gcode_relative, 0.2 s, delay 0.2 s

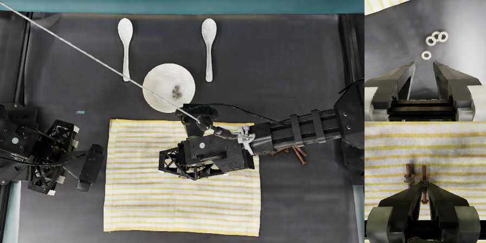R -57 -13 21, 1 -1 -100, -3 -100 1, 4. L -52 284 37, -1 -1 -100, -96 26 0, 24. Camera -162 6 797, 27 1 -96, 2 -100 -1

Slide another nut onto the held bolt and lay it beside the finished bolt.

T1 G91 G1 X0.2 Y0.5 Z-4.0 A0.0 B0.0 C0.0 S0.0
T2 G91 G1 X0.0 Y0.0 Z0.0 A0.0 B0.0 C0.0 S25.2
